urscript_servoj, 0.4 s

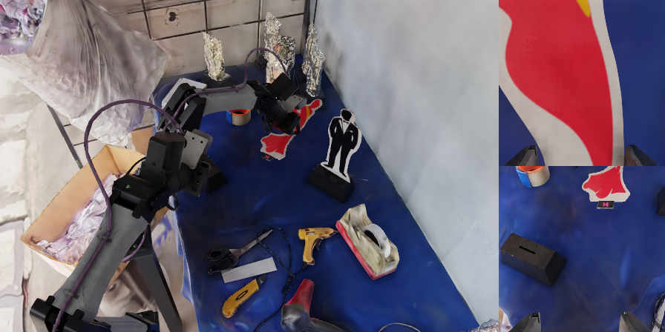R joints 53 70 83 -48 0 4, 213 94 358, 49 65 -58, 77 -63 -6, 35. L joints 22 132 111 -37 6 -16, 541 387 102, 54 10 -84, 52 -82 23, 39. Camera 192 -510 1101, 14 61 -78, 98 -22 0
servoj([0.9250, 1.2295, 1.4461, -0.8390, -0.0028, 0.0750]) # right
rq_move(155) # right
servoj([0.3775, 2.3005, 1.9438, -0.6462, 0.1059, -0.2818]) # left
rq_move(144) # left

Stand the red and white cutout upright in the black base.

rq_move(153) # right
servoj([0.3825, 2.1841, 1.8653, -0.5250, 0.1534, -0.3069]) # left
rq_move(255) # left
